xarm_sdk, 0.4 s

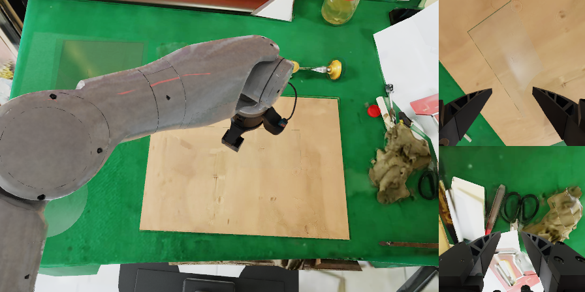R 429 -542 64, 0 -1 -100, 0 100 -1, 41. L 466 -68 48, 2 0 -100, -89 46 -1, 85. Camera 190 -35 750, 31 3 -95, 8 -100 0
right.set_servo_cartesian([429.4, -542.0, 64.0, -179.6, 0.2, -179.9])
right.set_gripper_position(386)
left.set_servo_cartesian([466.1, -68.0, 48.3, -179.2, 0.3, -117.5])
left.set_gripper_position(805)

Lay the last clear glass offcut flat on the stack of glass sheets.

right.set_servo_cartesian([423.3, -536.9, 17.9, -180.1, 0.2, -179.4])
right.set_gripper_position(380)
left.set_servo_cartesian([459.0, -73.8, 16.8, -179.4, 0.2, -117.6])
